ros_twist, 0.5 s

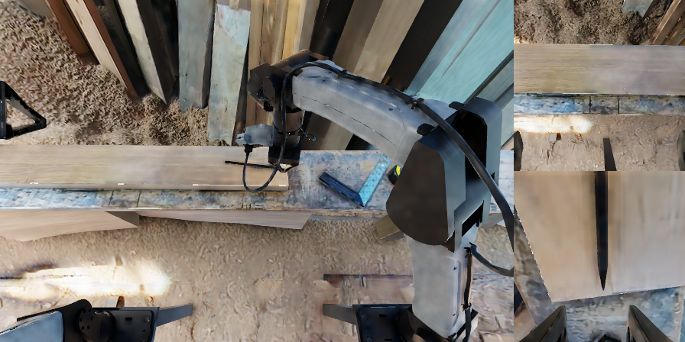R 348 -70 75, -6 -4 -100, 99 -16 -5, 39. L 277 355 314, 49 -1 -87, 0 -100 1, 98. Camera 62 -2 562, 47 -1 -88, -1 -100 0

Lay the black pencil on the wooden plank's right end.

right_twist: {linear: {x: -0.035, y: -0.129, z: 0.033}, angular: {x: -0.01, y: 0.01, z: 0.00}}
right_gripper: {position: 0.040}
left_twist: {linear: {x: 0.000, y: 0.000, z: 0.000}, angular: {x: 0.00, y: 0.00, z: 0.00}}
left_gripper: {position: 0.098}
